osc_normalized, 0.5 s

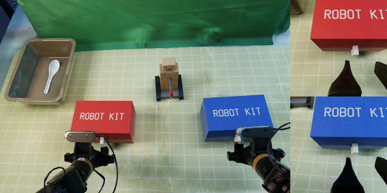R 246 -223 108, 61 5 -79, 8 -100 0, 50. L 223 233 106, 61 0 -79, -1 -100 -2, 50. Camera -2 5 851, 49 10 -87, 5 -100 -8

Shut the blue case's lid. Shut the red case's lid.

[-0.001, 0.003, -0.005, 0.000, 0.000, 0.000, 0.01, 0.004, -0.008, 0.003, 0.003, 0.003, -0.003, 0.01]
